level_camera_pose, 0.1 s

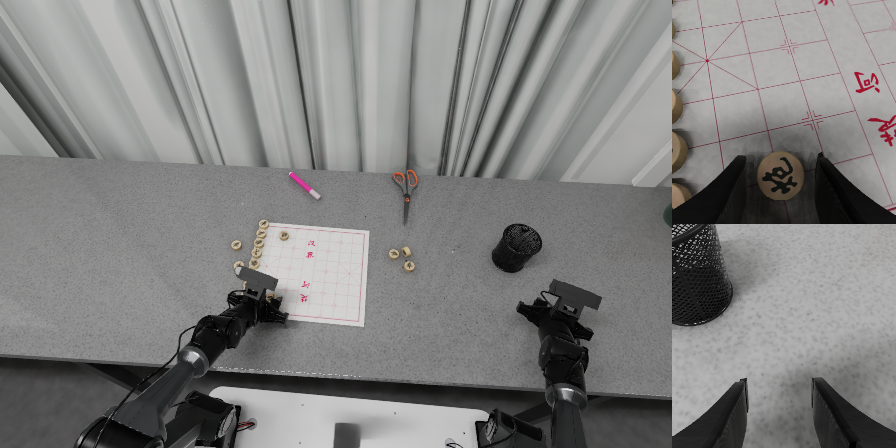R 480 826 343, 33 65 69, 90 -1 -43, 36. L -155 883 386, 25 74 62, 93 -1 -36, 36. Camera 905, 0 82 57, 100 0 0
R620707336533565569590499457036 L461721346525574562593499464036

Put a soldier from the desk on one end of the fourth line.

R620706336533565569590499457036 L461712347525574563593500463036
